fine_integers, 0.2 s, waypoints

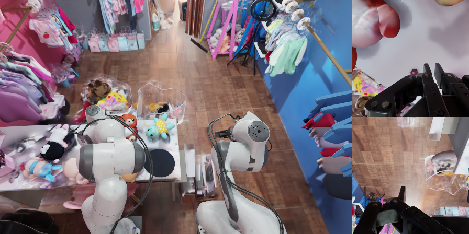R 345 -311 412, 48 0 -88, -1 100 0, 88. L 537 390 136, 15 15 -98, -73 68 0, 12. Camera -136 -31 1270, 57 -3 -82, -6 -100 0
34524,-31102,41161,-134,26388,-15,8760,53735,38954,13583,-11689,27013,1211,1249

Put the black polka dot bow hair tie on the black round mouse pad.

34522,-31102,41161,-134,26388,-15,8760,56906,41403,12923,-11477,27766,845,3906
